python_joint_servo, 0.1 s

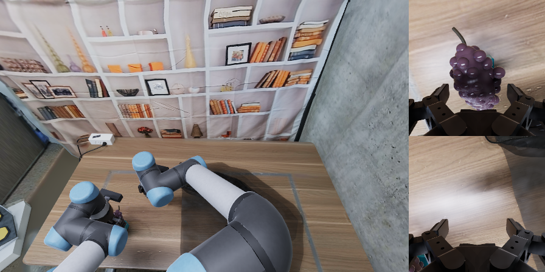R joints -148 -77 110 -123 -90 48, 367 144 124, 0 0 -100, -27 -96 0, 85. L joints -194 -117 148 -121 -90 3, 263 325 95, -1 1 -100, -29 -96 0, 85. Camera -43 -66 966, 69 -1 -72, -1 -100 0
right.servo_j([-2.577, -1.352, 1.924, -2.138, -1.568, 0.838])
right.gripper.move(0.085)
left.servo_j([-3.381, -2.046, 2.591, -2.104, -1.566, 0.061])
left.gripper.move(0.085)

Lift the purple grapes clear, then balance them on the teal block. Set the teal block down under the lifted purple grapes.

left.servo_j([-3.379, -2.138, 2.481, -1.908, -1.566, 0.062])
